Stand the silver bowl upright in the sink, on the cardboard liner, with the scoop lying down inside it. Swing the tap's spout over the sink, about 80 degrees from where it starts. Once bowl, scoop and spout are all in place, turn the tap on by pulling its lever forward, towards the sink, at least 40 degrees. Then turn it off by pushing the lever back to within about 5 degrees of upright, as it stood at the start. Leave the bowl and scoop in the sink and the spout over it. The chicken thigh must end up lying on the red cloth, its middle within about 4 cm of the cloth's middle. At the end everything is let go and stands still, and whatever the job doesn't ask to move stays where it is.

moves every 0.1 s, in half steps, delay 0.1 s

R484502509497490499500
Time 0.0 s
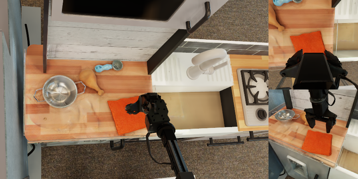C568 R560703293504598517400505495050

R466504517495478498500
R451506528490468498500
R439508531488462498500
R435508532490462498500
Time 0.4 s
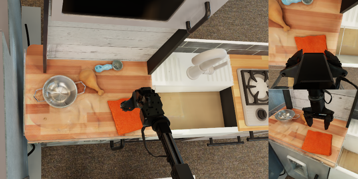C568 R554705297502599513403505477050

R437510530488462498500
R437510530489460500500
R440510528489462500500
R460506517493478499500
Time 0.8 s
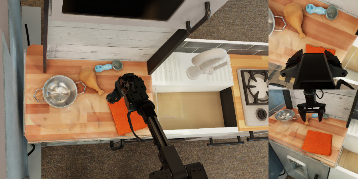C568 R544707303500600506412503452050

R462508514494482501500
R462506514494478501500
R465506515496480500500
R470504511496484500500
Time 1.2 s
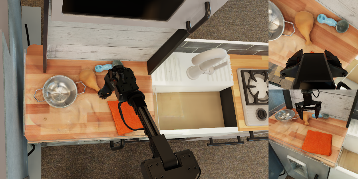C568 R539709306499600503419501441050

R475506507496488500500
R480508504497490499500
R482508503497492499500
R482508503496492500500
